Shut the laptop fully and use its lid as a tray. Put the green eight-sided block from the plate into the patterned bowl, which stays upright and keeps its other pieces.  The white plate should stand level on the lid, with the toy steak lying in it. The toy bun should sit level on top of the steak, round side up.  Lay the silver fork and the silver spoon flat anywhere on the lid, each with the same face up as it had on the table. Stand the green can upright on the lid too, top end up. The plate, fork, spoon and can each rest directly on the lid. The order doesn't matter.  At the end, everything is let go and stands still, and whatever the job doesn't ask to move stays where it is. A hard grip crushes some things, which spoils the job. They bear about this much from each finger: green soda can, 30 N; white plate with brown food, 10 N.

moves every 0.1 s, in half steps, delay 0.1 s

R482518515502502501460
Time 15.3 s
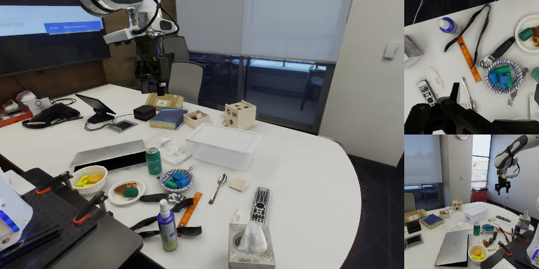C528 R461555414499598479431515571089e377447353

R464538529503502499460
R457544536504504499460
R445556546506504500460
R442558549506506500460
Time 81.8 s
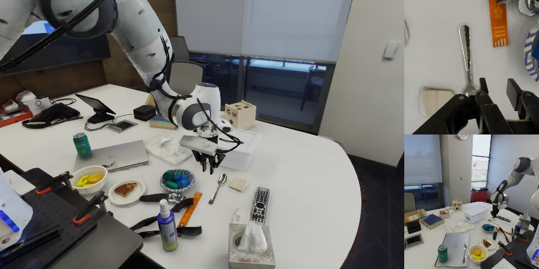C528 R503639431499600500414500550030e437493379

R555580501501488498500
R546580502501490498500
R537574505501492498500
R531568507501492496500
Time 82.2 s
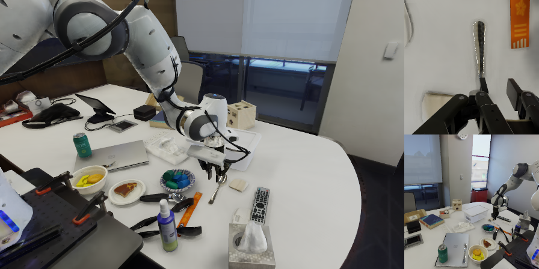C528 R508648430498600500412499547030e441502379

R528562506499492496500
R526556505499492496500
R524544504499494496500
R522540504499494496500
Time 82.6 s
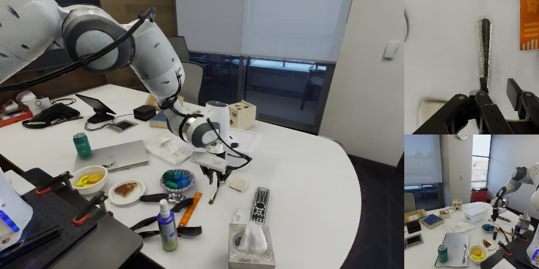C528 R509655430498600500412498547030e443508379

R522538504499494496500
R520538503499494496500
R518540502499494496500
R516542502499494496500
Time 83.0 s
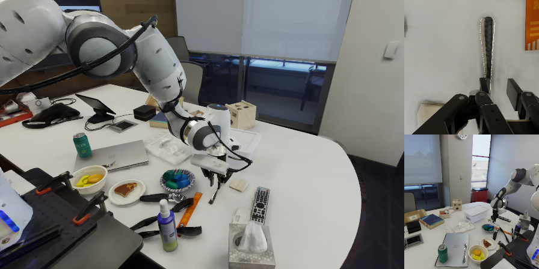C528 R509657430498600500412498547030e444511379

R516536502499494496500
R518530502500494494500
R518524502500494494500
R518522502500494494500
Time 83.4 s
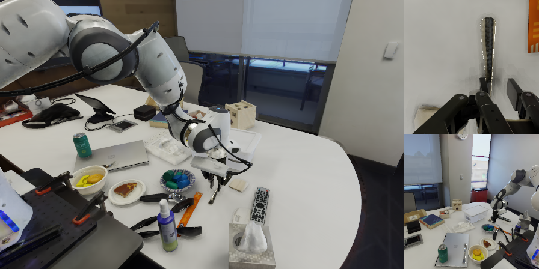C528 R509659430497600500412497547030e444513379

R518520502500494494500
R518520502500494494500
R515520501499494496500
R512516502
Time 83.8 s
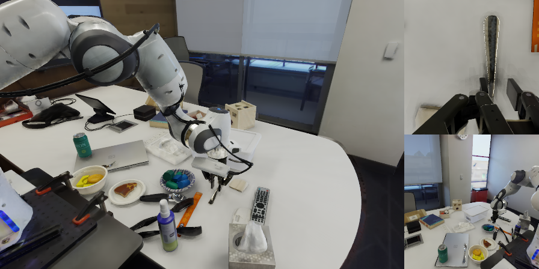C528 R510660430498600500411498545030e444514379

R508510501
R506504502
hold
R500496500
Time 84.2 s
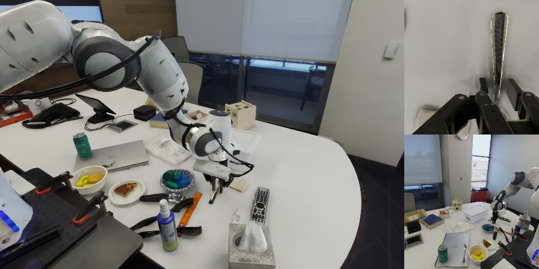C528 R512663430499600500410499544030e445516380

R498494499
R498496499
R496496499
R496496499
R496496499
R496496499
R499496497
R499496497
R498496499
R496496499
R496496499
R496498499
R494498498
R494500498
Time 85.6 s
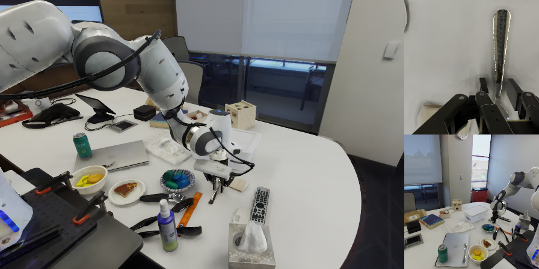C528 R512662431500600500410500544030e444516380

R494500498
R494500498
hold
hold
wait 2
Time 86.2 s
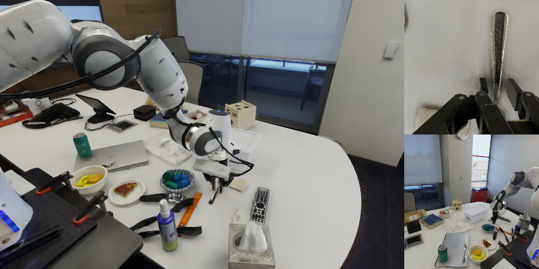C528 R511662430500600500410500543030e444516380

hold
R500500500500502500470
R500500500500502500470
R500500500500500500472
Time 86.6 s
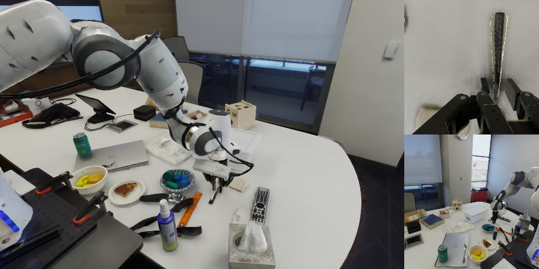C528 R511662430500600500410500544023e444516380

R502500501500500500481
R501500503500500500490
R501500503500500500491
R501500503500500500491
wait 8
R500466500
R497432501
